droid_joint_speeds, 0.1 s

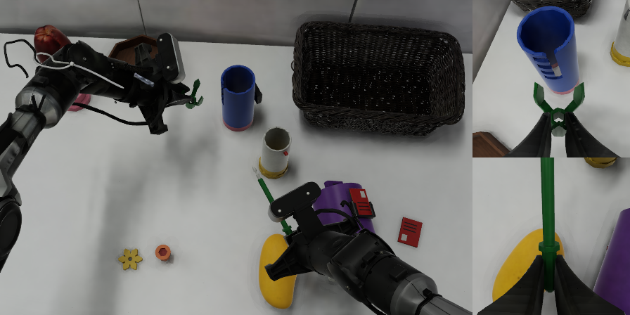R joints 42 89 -44 -6 22 12, 264 -85 112, 37 30 -88, 59 -81 -3, 9. L joints -9 119 -93 -43 46 96, 483 106 147, 31 -59 -74, -94 -29 -16, 9. Camera 16 -16 951, 41 3 -91, 7 -100 0

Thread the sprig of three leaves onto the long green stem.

[-0.04, -0.03, 0.06, 0.03, -0.17, -0.04, 1.00, -0.02, -0.19, 0.16, -0.03, 0.10, -0.13, 0.96]
